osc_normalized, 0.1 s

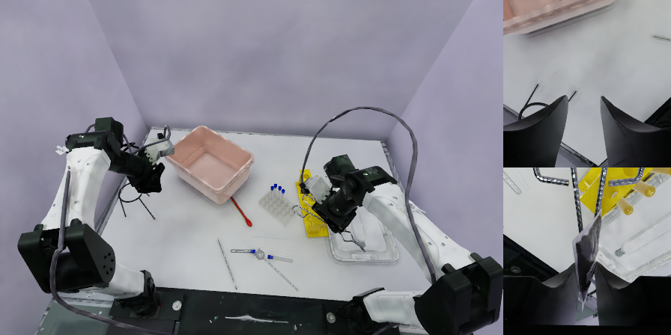R 218 -228 155, 16 11 -98, 78 -62 6, 19. L 291 313 215, 37 -45 -81, -77 -63 -1, 41. Camera -130 -2 835, 63 4 -78, 7 -100 0

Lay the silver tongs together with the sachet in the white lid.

[0.072, -0.148, 0.009, -0.005, -0.007, -0.160, 1.00, -0.032, -0.165, -0.020, 0.011, 0.010, -0.140, 0.14]
